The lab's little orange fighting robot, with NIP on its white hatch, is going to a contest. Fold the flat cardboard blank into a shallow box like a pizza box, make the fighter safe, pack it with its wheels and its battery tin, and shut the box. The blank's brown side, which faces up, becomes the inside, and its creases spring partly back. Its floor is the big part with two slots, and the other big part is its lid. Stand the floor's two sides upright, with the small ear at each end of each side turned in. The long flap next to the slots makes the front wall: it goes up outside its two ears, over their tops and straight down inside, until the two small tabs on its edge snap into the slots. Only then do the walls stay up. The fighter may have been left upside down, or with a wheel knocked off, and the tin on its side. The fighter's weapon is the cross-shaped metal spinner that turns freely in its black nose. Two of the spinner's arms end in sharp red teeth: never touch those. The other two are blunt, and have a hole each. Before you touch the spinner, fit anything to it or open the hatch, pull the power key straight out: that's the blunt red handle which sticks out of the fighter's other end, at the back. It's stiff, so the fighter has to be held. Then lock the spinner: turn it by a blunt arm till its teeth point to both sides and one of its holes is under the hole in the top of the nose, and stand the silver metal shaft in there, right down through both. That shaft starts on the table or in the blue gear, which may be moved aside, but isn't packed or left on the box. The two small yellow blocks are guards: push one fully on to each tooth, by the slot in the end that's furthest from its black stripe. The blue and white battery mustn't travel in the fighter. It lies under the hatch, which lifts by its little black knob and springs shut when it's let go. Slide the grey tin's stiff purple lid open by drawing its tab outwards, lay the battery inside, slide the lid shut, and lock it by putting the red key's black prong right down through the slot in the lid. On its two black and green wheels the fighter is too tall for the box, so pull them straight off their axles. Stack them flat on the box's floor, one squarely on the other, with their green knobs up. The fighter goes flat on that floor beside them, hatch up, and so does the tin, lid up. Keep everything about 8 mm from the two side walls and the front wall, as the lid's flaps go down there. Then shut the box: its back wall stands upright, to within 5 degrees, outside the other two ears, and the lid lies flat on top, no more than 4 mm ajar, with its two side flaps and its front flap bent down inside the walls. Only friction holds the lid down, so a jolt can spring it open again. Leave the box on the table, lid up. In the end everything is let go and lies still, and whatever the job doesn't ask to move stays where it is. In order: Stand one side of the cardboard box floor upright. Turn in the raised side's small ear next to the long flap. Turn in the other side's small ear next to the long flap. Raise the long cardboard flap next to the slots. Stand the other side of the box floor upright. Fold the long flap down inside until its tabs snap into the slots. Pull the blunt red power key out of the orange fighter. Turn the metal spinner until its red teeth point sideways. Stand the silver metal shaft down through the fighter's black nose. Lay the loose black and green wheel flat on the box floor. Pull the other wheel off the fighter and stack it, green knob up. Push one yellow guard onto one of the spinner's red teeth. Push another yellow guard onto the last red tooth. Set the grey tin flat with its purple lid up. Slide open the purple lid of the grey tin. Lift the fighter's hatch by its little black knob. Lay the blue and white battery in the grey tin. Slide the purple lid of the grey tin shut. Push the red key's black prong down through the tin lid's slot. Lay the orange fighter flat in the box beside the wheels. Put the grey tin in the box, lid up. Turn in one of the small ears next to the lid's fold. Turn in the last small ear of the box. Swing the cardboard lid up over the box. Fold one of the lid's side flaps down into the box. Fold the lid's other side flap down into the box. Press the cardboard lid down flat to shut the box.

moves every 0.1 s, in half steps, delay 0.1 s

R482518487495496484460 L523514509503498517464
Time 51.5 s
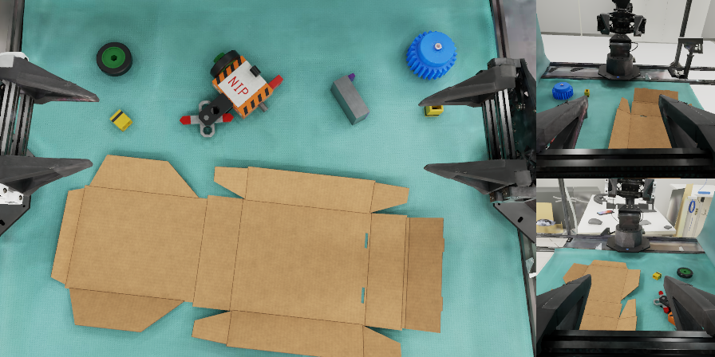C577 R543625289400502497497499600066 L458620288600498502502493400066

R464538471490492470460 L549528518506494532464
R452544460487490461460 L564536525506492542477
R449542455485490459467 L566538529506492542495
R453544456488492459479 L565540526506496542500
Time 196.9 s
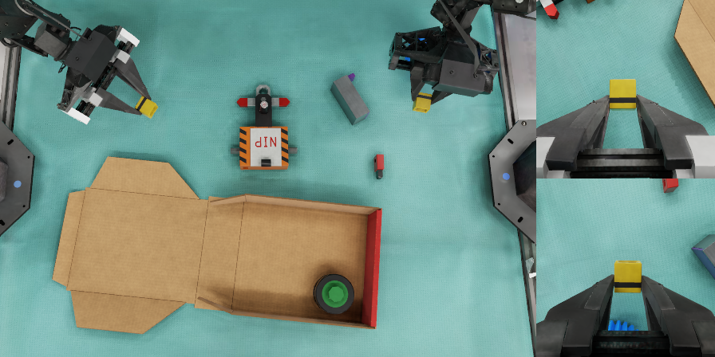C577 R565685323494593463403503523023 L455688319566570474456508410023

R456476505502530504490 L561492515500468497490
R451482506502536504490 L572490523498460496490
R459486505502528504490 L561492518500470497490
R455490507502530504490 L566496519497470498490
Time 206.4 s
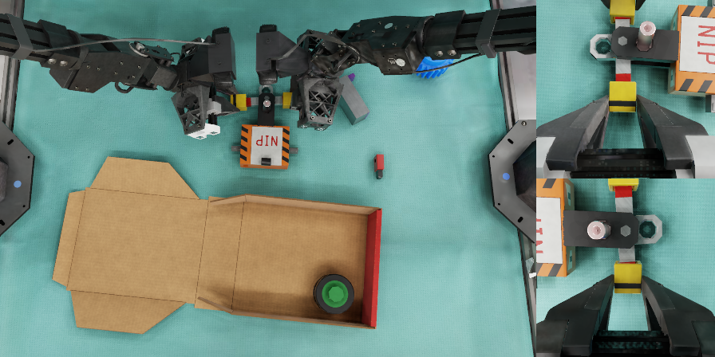C577 R514697327466594500501500600023 L491698325564576506509501400023

R479488492501498508490 L532482491498502493490
R479490492502498507490 L532482491498502493490
R477488491502500507490 L529482491500502493490
R477488491502500507490 L527484490500502493490
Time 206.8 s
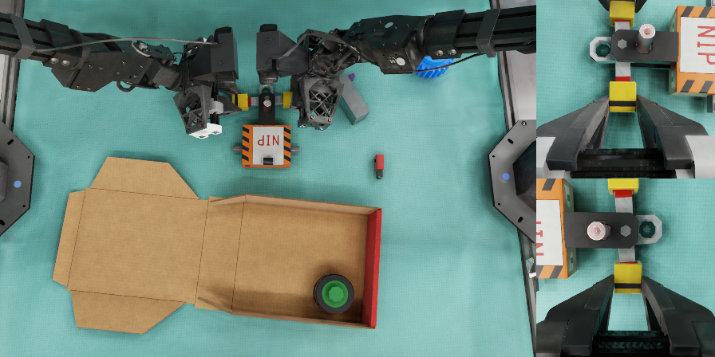C577 R514697327466594500501500600023 L492698325564576506508501400023

R477488491501498508490 L526484489499502494490
R476488489501498508490 L526482489498502493490
R476488489501498508490 L526482489500502493490
R477488491502498507490 L526482489500502493490
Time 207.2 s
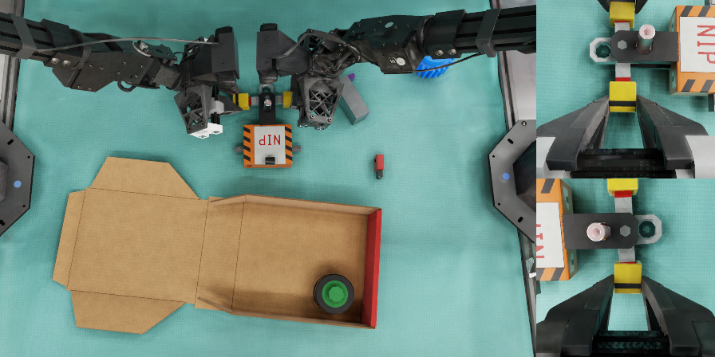C577 R514697327466594500501501600023 L492698325564576506508501400023

R477488491501498508490 L524482491498500493490
R477488491501498508490 L523484489498502493490
R477488491502498507490 L524484488499502494490
R474486488501498508490 L527482487499502494490
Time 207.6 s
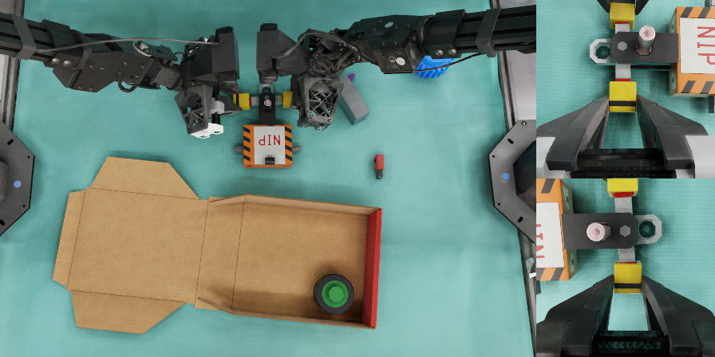C577 R514697327466594500501501600023 L492697325564576506509501400023

R474486488503498510490 L531480488499502492490
R469484487503498510490 L534478488499502492490
R469484485503498510490 L537476487499502492490
R467482483503498510490 L538476486499504492490
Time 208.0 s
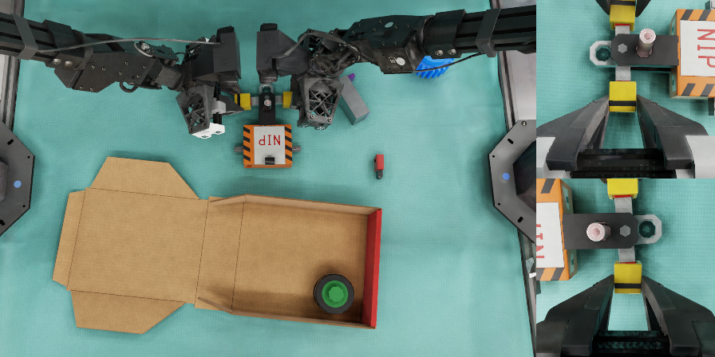C577 R514697327466594500502501600023 L493697325564576507509501400023

R466482485503498510490 L536476485499504492490
R469482485503496510490 L535476486500504490490
R467482483502496511490 L535476486500504490490
R467482483502496511490 L536476485499504492490
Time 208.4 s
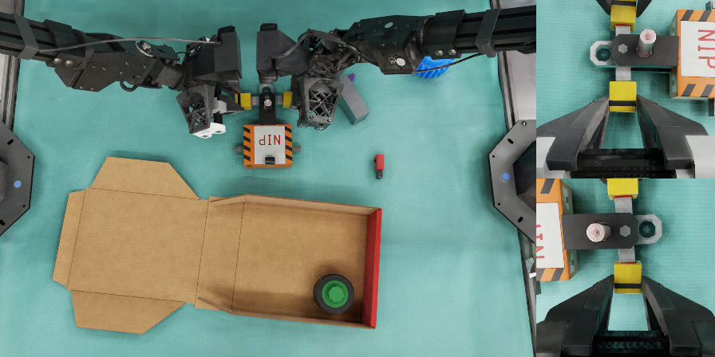C577 R514697327466594500502501600023 L493697326564576507509501400023

R467482483502498511490 L535476483499504492490
R467482483503496510490 L533476485500504490490
R467482483503496510490 L535476486500504490490
R467482483502496511490 L533476485499502492490
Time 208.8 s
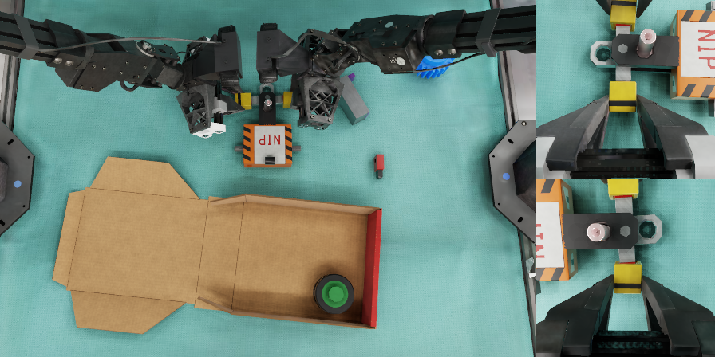C577 R514697327466594500502501600023 L493697326564576507509501400023

R467482483502498511490 L535476483499504492490
R467482483502498511490 L535476483500504490490
R465482484502498511490 L533476485500504490490
R465482484503496510490 L533476482499504492490
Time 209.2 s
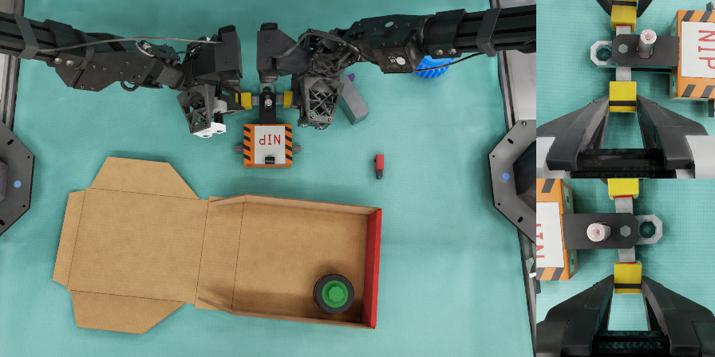C577 R514697327466594500502501600023 L493697326564576507509501400023

R466482482503496510490 L533476482499504492490
R466482482502498511490 L533476482499504492490
R472486487501498508490 L527480487500504493490
R478488489502498507490 L521484488499504494490
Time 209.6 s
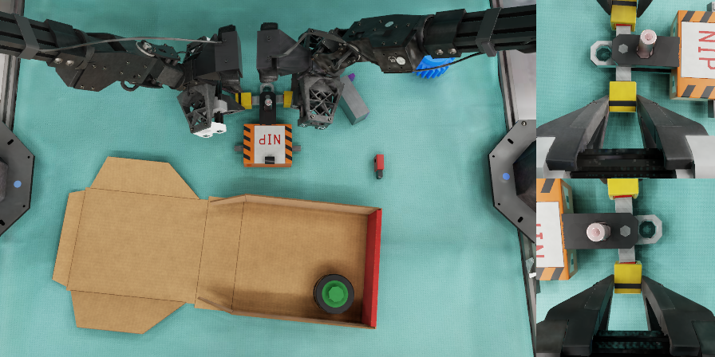C577 R514697327466594500502501600023 L493697326564576507509501400023

R484490491502498504490 L516486492501502496490
R483490490 L517486490
R486492492 L513488492
R491494496500498503490 L508492496500502497490
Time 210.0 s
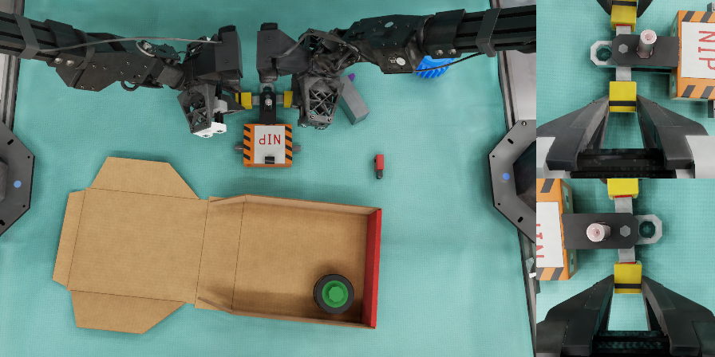C577 R514697327466594500502501600023 L493697326564576507509501400023

R495496496502498501490 L504494498498500499490
R498498499500500500490 L500498497
hold
R498496499
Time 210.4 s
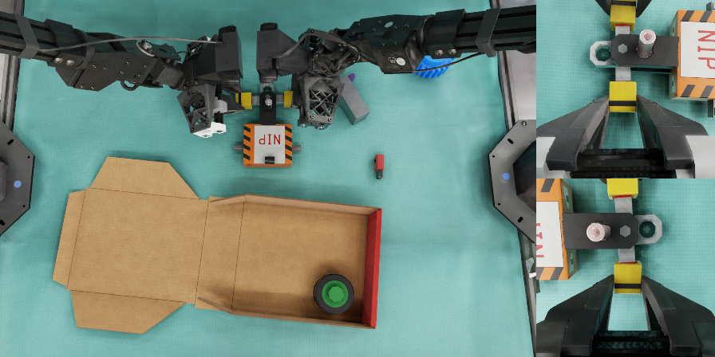C577 R514697327467594500502501600023 L493697326564576507509501400023

hold
hold
hold
hold
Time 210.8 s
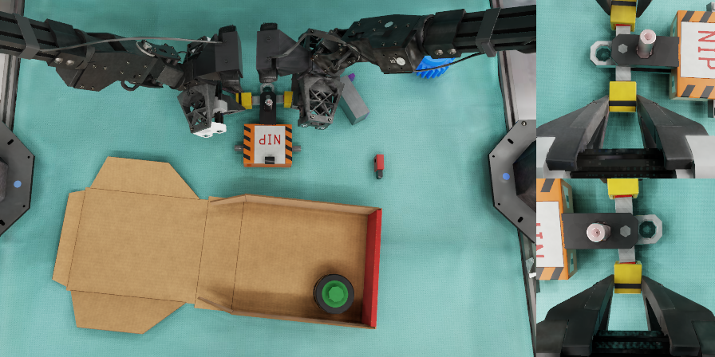C577 R514697327467594500502501600023 L494697326564576507509501400023

R498498499
R498498499
R498498499
hold
hold
L502496501
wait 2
R498498499502500501517 L500498500500500500518
R497498500502500501517 L502498501500498500518
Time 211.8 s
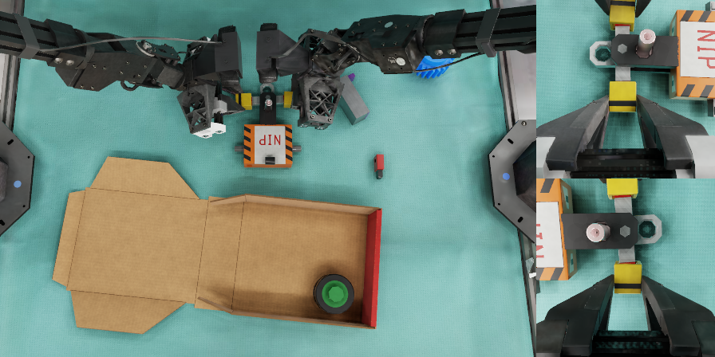C577 R514697327467594500502501600024 L493697326564576506509501400024

R498498499500500500514 L502498501500500500514
R503500502
R504500505 L499498504
R502500504 L500498503
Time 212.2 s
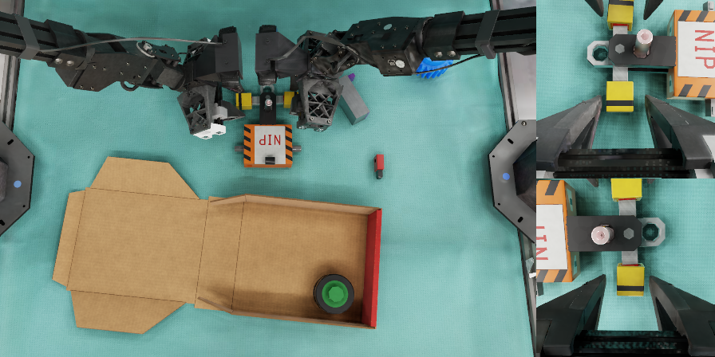C577 R514697326466594500502501600039 L493697325564576506508500400040

R502498504
R512454504 L482456501
R522410504 L463414503
R531418513500494507500 L441414513505496496500
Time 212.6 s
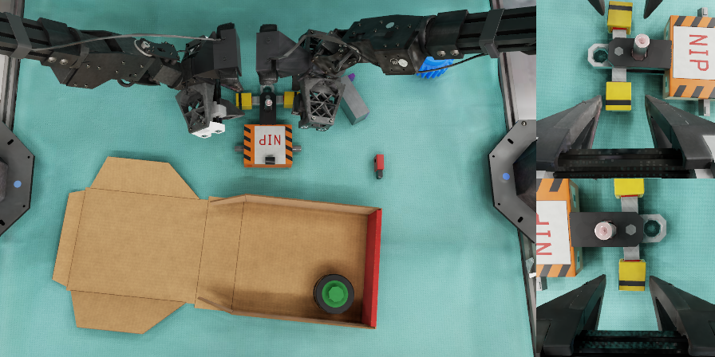C577 R515693326467595499501501600039 L493692325565576505509499400040

R537454520499486514500 L426442520508496493500
R545488523495482516500 L422460522504490491500
R534498515494492511500 L447480515502490494500
R532500514493492510500 L447484515499490494500
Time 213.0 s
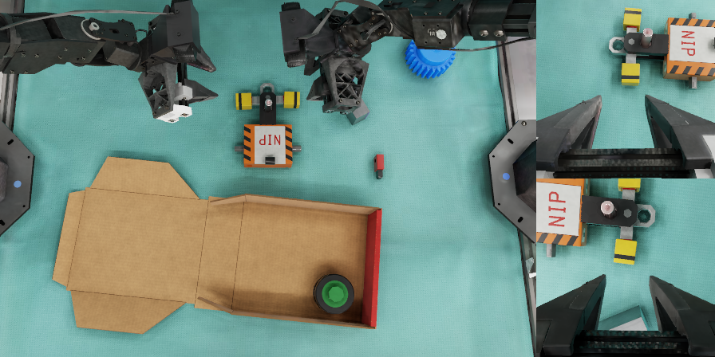C577 R520685329460592496491501600039 L482680328569572510513502401040

R539502511493486512500 L437482515500490493500
R547504517494484515500 L423476523500488490500
R538504516494494511500 L443486517499490494500
R539506514492490511500 L442488514498490493500
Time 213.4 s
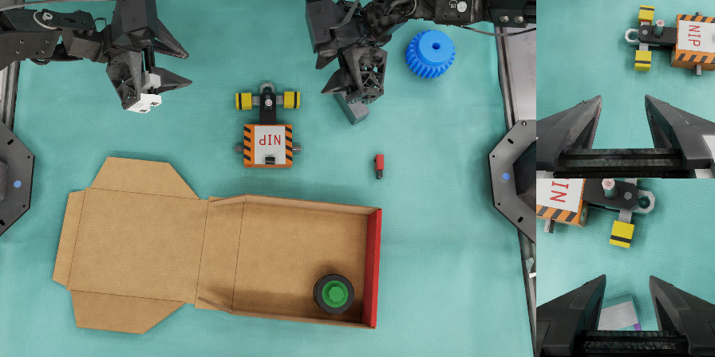C577 R525685332453588489481502598039 L472674331573567515518502402040

R546506512492482514500 L435484514499490492500
R551506518491482516500 L429482519500488490500
R553504519490484517500 L433484517499488492500
R551504515490482517500 L442490512498492496500
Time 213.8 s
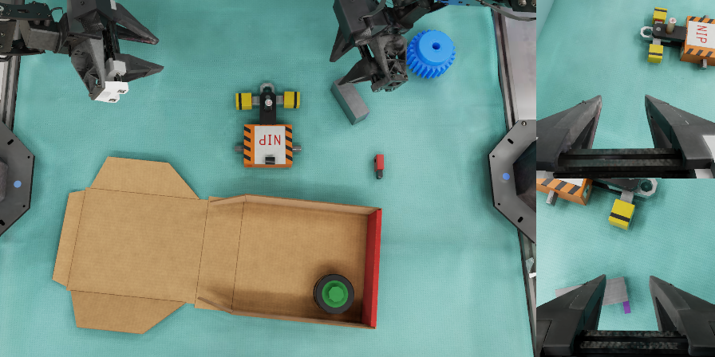C577 R532685335447583482469501595039 L462668334577561520524502403040

R547508510489484514500 L451496509497494498500
R536512505488490509500 L462502507
R533514499488490506500 L469506505496496499500
R531516498490490507500 L475508504
